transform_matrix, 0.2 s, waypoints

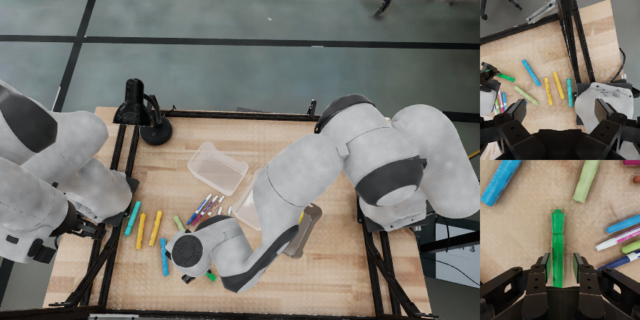R -215 135 41, 0 -1 -100, 78 -62 1, 29. L -173 383 351, -1 0 -100, 28 96 0, 85. Camera -305 37 1043, 42 -1 -91, 2 -100 2
right matrix: 0.622 0.783 0.000 -0.215 0.783 -0.622 -0.010 0.135 -0.007 0.006 -1.000 0.041; gripper: 0.029
left matrix: -0.959 0.283 -0.005 -0.173 0.283 0.959 0.000 0.383 0.005 -0.002 -1.000 0.351; gripper: 0.085

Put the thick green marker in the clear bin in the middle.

right matrix: 0.623 0.782 -0.003 -0.217 0.782 -0.623 0.001 0.139 -0.001 -0.004 -1.000 0.023
left matrix: -0.959 0.283 -0.005 -0.173 0.283 0.959 0.002 0.384 0.005 0.000 -1.000 0.351
